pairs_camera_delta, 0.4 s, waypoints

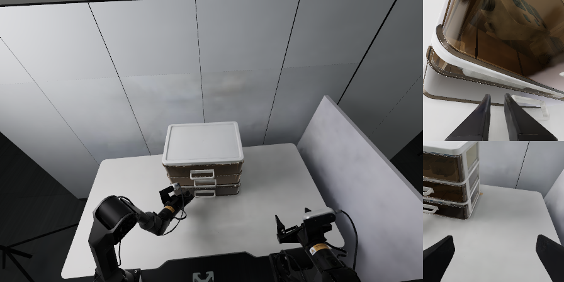R 271 250 646, -12 -34 93, 97 -22 4, 100. L -118 250 917, 40 -30 86, 76 -43 -50, 16. Camera 920, -3 -67 -74

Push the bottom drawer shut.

R: rotation rx=+0.1 ry=+0.1 rz=+0.0 | L: position x=+4 y=-11 z=+3 rotation rx=+1.5 ry=+0.3 rz=-0.3 grip=-1
